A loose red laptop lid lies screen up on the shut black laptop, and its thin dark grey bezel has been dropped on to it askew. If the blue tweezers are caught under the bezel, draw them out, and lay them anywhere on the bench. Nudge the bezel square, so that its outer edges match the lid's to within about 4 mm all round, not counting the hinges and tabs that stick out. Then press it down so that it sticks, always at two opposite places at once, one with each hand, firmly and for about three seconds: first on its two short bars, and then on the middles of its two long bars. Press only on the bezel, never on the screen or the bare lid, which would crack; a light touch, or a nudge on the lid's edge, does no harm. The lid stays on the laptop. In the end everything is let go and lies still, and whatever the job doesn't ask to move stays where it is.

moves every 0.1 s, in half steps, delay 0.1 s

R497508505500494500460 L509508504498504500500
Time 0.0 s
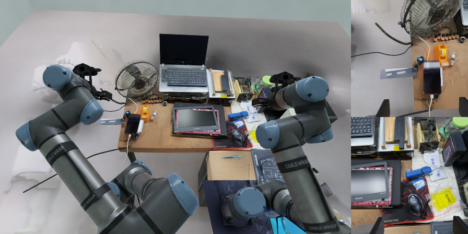C556 R607666387501588548600501496087 L422669392503589546600497499087

R494516510498490499460 L516516508499510502500
R487538522497474497460 L542540518493522506500
R480560534494460493490 L563562528492536508500
R473584548492444492460 L590586539487550514500
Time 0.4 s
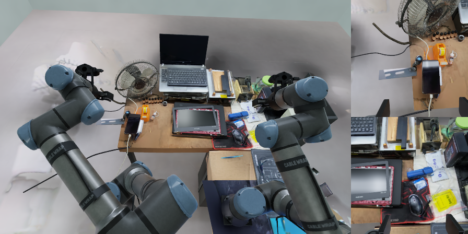C556 R606668388500588547600500501066 L424671393504589545600498496087

R465602558489430490460 L611606547485560516500
R463614565489422488460 L627618553482568519500
R460622570489418488460 L633626555482572519500
R458626572489414488465 L638630556480576519500
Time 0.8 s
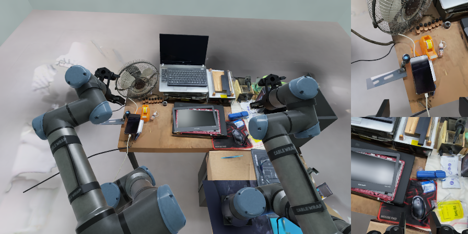C556 R602679395491590543596496527028 L436682398508592539596503473087

R458628572489414488480 L640632558481576521500
R458628572489414488492 L642634557481578521500
R458630572489414488493 L642634557481578521500
R458630572487412489500 L642634557481578521500
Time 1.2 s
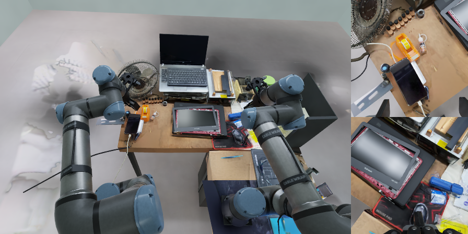C556 R597694404483593533580494559000 L452698405511595528582507444087

R458630572487412489500 L642634557480576519500
R458626572487412489500 L642632557480576519500
R458626572489412488500 L640632558480576519500
R458626572489412488500 L640632558480578519500
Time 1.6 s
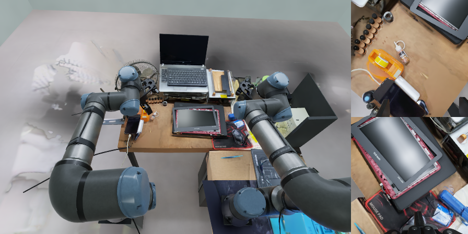C556 R592710412477595521553494584000 L469714412510598516560507420087

R458628572489412488500 L640632558481578521500
R456628573489416490500 L636632559482574519500
R456628573489420490500 L634632559484570518500
R453626569492438492500 L618628559487554514500
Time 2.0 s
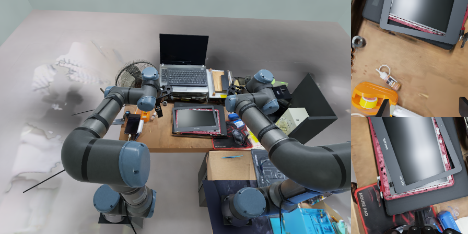C556 R587725421477597508520497598000 L485729419505600505531504405087

R450624566492454494500 L603626559490540511500
R456604556495472497500 L578606549494526508500
R462586545498484499500 L558586541497514505500
R474558529500492498500 L538558528499508502500
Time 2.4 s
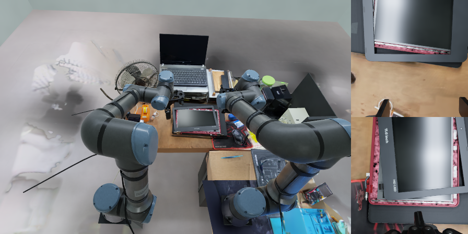C556 R582739429479598500498500600000 L497744426501600500513500401087

R484536518 L523536517
R490520511 L513520509
R495510505 L505510505
R497504503 L503504503
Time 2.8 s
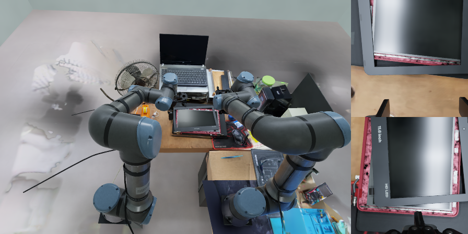C556 R579744431479598499496500600000 L501749428500600500511500401087

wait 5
R494502510502500501500 L500502500
R488504517507500502500
R469508543520498505500 L500508500
R452512565531496507500 L500512500
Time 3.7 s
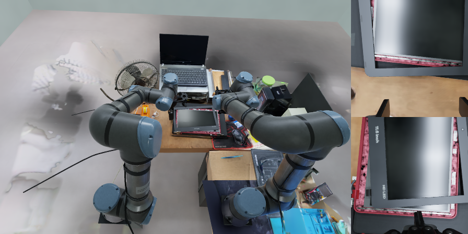C556 R579745433479598501496498600000 L501750429500600500510500401087

R432520591543494508500 L500518500
R417524613552492510500 L500522498
R406526628558490510500 L500524498
R398528637563490511500 L500526500
